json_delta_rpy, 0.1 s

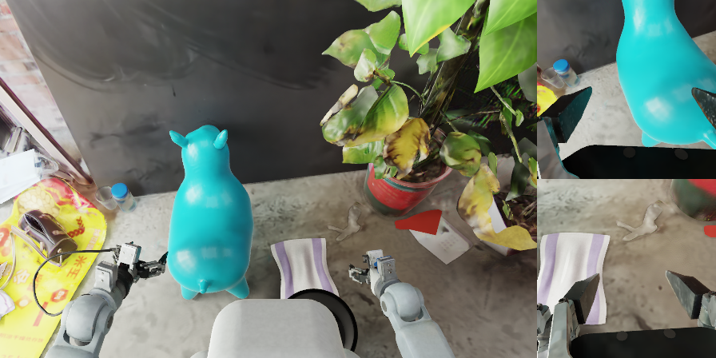R 437 -281 177, 61 14 -78, 19 -98 -3, 75. L 417 329 388, 77 -23 -59, -28 -96 0, 101. Camera -39 3 1566, 49 0 -87, -1 -100 -1

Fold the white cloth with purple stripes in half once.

{"right": {"position": {"x": 3.5, "y": 1.7, "z": -3.8}, "rotation": {"roll": -1.1, "pitch": 1.1, "yaw": 0.1}, "grip": 0.64}}
